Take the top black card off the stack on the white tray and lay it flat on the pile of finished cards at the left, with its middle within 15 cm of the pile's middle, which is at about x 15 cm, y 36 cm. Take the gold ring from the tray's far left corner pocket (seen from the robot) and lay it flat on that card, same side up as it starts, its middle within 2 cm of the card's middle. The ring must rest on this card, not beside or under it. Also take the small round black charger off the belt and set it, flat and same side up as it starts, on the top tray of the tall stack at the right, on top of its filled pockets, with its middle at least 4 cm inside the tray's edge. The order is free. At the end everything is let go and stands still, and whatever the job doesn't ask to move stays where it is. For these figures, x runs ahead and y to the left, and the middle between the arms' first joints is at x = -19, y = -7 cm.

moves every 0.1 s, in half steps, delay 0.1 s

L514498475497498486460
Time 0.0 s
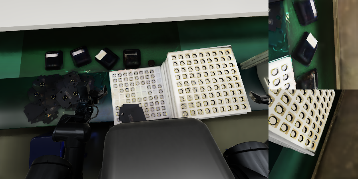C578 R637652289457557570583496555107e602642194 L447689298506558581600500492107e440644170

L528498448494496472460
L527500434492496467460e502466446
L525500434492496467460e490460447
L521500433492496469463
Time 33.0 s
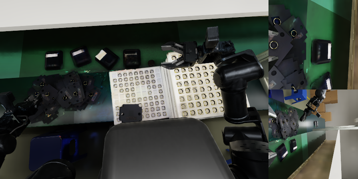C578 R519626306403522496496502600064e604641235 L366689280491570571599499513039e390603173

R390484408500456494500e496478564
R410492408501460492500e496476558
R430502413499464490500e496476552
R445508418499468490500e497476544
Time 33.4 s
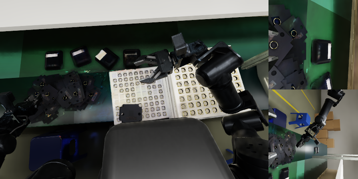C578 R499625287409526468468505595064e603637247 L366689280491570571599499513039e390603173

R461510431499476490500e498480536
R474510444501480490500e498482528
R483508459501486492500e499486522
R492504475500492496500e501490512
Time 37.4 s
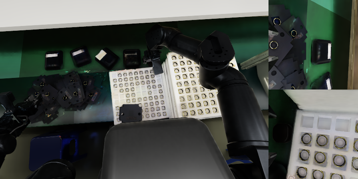C578 R527708341505599511403507476064e563606286 L366689280491570571599499513039e390603173

R496498502
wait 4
R504512500
R506524500
R510532497
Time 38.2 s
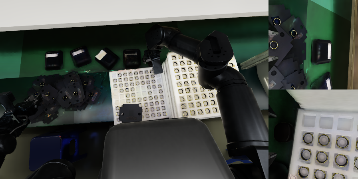C578 R527710342504599512403507476064e562607286 L366689280491570571599499513039e390603173

R508528495
R509528493
R509530493
R506522494
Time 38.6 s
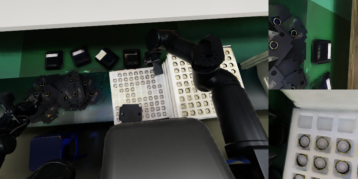C578 R528715342504599512403507476064e559609284 L366689280491570571599499513039e390603173

R504514496
R502510496
R502508494498502500466
R502504496498502500466
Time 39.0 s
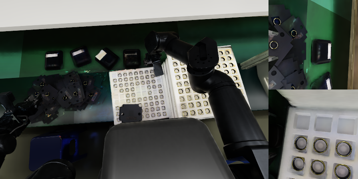C578 R529717341504599511403507476053e557611283 L366689280491570571599499513039e390603173

R500502496498500500478
R500502496500500500487
R500502498500500500487
R500502498498500502487
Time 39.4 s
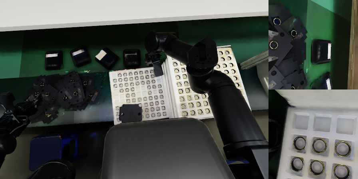C578 R529717341504599511403506476044e556611283 L366689280491570571599499513039e390603173

R496490500
R494478502
R491468507
R491466509
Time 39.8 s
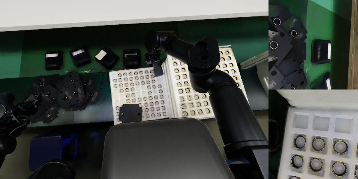C578 R528714341505599510403507476044e558609284 L366689280491570571599499513039e390603173

R491468507
R492468505
R491468507
R489468507
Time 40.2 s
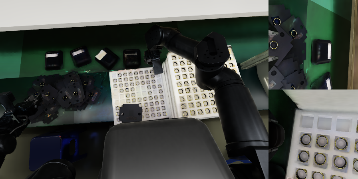C578 R527709342505599510403507476044e561607286 L366689280491570571599499513039e390603173

R491472507e514496503
R496482506e510502501
R494496500
hold
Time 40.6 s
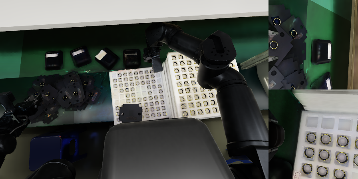C578 R526705342504599510403506476044e563606286 L366689280491570571599499513039e390603173

hold
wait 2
R498500498e506502500
R494502494e512504499
R487502485500502504490e522506499
